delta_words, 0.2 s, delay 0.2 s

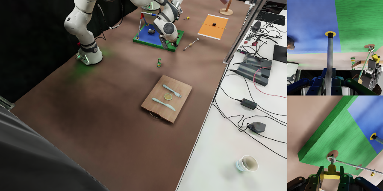R 244 770 1082, 28 73 62, -37 -51 77, 33. L 175 723 1242, -43 51 -75, 87 0 -50, 12. Camera 845, -2 83 56, 100 2 0

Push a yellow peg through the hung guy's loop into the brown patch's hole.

R left 3 down 12 away 6 tipaway 0 close 33 L right 0 tipaway 0 close 12
